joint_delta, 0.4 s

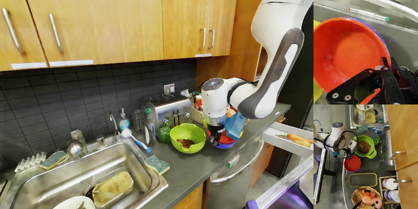R joints 21 4 2 -159 -52 152 51, 334 105 215, 12 -34 -93, -32 87 -36, 7. Camera -16 584 630, 85 -39 -35, -44 -90 -6

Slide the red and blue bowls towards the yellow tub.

R494533492510482535512493
